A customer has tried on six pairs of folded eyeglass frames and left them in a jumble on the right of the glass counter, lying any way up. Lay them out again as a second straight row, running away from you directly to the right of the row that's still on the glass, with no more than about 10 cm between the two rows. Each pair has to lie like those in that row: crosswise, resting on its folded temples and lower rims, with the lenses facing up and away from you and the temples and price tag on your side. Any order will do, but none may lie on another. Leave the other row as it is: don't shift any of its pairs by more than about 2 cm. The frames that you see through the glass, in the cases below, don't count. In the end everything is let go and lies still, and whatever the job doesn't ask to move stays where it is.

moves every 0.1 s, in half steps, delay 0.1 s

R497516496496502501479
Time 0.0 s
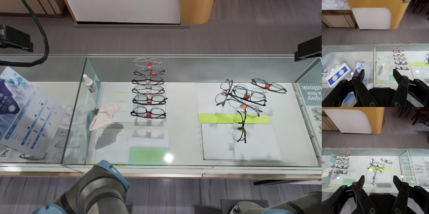C564 R587589326500590544600500500087 L414584329499588548600501500087

R493530491492502501479
R483568480484506502479
R476592475478508503495
R471626466470514504500
R468638460466514505500
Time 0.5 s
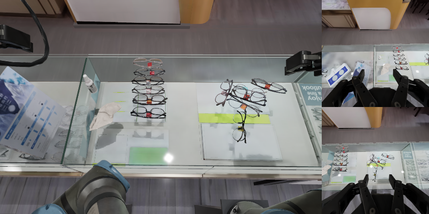C564 R584601322501594535600501495066 L414584329499588548600501500087

R463652457462516505500
R463650457462514503500
R468636462466514503500
R471620466470512502500
R478584477480510501500
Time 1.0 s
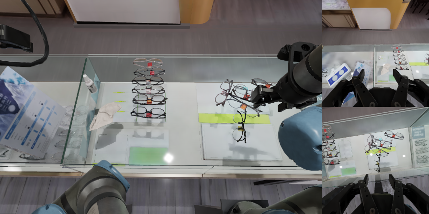C564 R576633313500600509599501484066 L414584329499588548600501500087

R484560484486506500500
R493526493494502501500
R497514496
hold
hold
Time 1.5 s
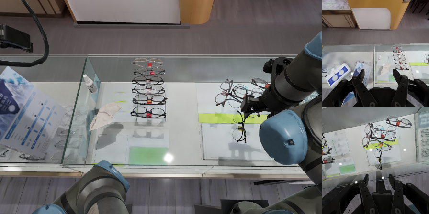C564 R574642311500600500598500480066 L414584329499588548600501500087

hold
R500512500
R500524500
R502552500
R502572500
R502598500
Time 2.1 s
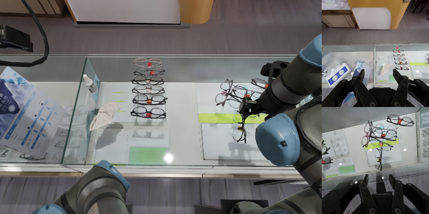C564 R574650311500600500598500480066 L414584329499588548600501500087

R502608502
R502606500
R504594499
R502566500
R502548500
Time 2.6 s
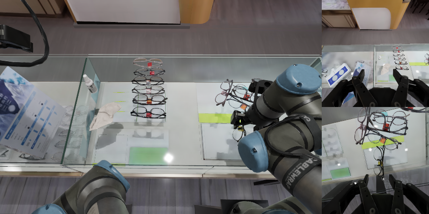C564 R574670311500600500598500480066 L414584329499588548600501500087

R500522500
R500510500
hold
hold
R500510500
R500520500
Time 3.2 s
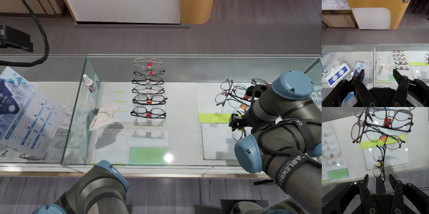C564 R575675311500600500598500480066 L414584329499588548600501500087

R500538500
R500548500
R502552500
R502548498
R500534498
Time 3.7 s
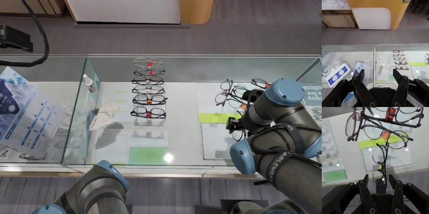C564 R575684311500600500598500480066 L414584329499588548600501500087

R500522498
R500506500
R500498500
R500494500500500500488
R498496502500500500488
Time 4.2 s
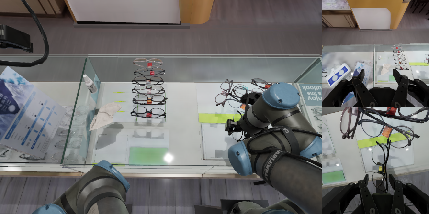C564 R575687311500600500598500480066 L414584329499588548600501500087

R498498502500500500478
R498498502500500500489
R500498500500500500480
R500498500500500500489
R500498502500500500488
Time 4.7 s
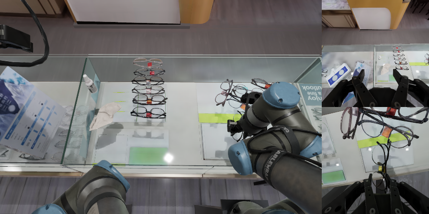C564 R575687311500600500598500480044 L414584329499588548600501500087

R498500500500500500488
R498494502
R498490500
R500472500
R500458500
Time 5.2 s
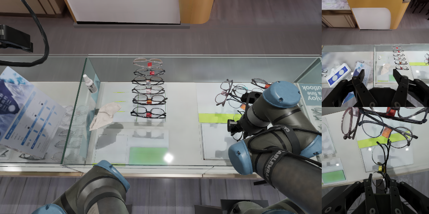C564 R575685310500600499598500480044 L414584329499588548600501500087

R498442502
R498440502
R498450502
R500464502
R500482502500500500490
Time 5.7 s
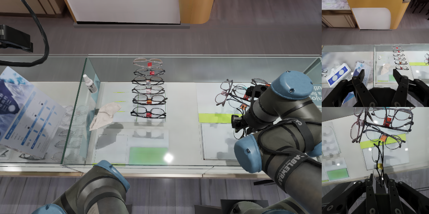C564 R575674311500600500598500480032 L414584329499588548600501500087

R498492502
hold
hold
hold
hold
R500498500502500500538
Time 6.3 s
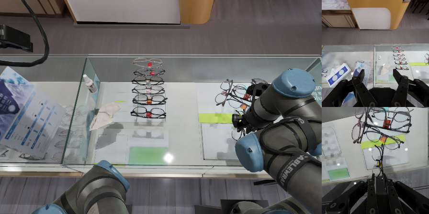C564 R575673311500600500598500480028 L414584329499588548600501500087

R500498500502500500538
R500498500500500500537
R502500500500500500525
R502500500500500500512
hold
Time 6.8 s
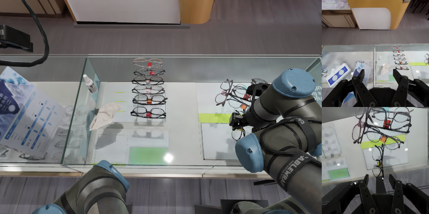C564 R575673311500600500598500480066 L414584329499588548600501500087

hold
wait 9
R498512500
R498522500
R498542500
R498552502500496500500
